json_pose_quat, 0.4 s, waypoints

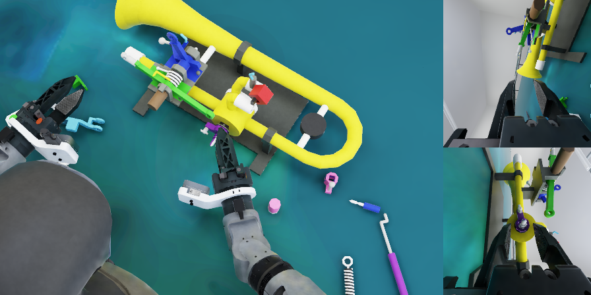R 331 -34 70, 81 59 4, -3 -3 100, 35. L 290 198 139, 96 -28 0, -6 -20 -98, 29. Camera 6 -175 949, 33 14 -93, 40 -92 0
{"right": {"position": [0.331, -0.034, 0.070], "rotation": [0.325, 0.316, 0.615, 0.645], "gripper": 0.035}, "left": {"position": [0.290, 0.198, 0.139], "rotation": [0.362, -0.481, 0.518, -0.608], "gripper": 0.029}}

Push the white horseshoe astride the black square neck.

{"right": {"position": [0.325, -0.037, 0.071], "rotation": [0.322, 0.316, 0.614, 0.648], "gripper": 0.037}, "left": {"position": [0.298, 0.206, 0.141], "rotation": [0.361, -0.505, 0.518, -0.588], "gripper": 0.044}}
